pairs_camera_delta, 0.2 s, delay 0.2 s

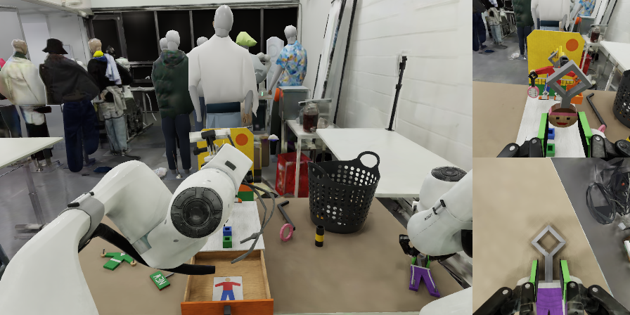R 548 306 861, 17 78 61, 90 12 -41, 30. L -29 46 717, 3 -9 100, 98 -18 -5, 36. Camera 611, -2 -94 -34

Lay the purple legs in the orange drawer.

R: position x=+0 y=+0 z=+0 grip=-30 | L: position x=+0 y=-1 z=+3 rotation rx=+0.0 ry=-0.1 rz=+0.0 grip=-36
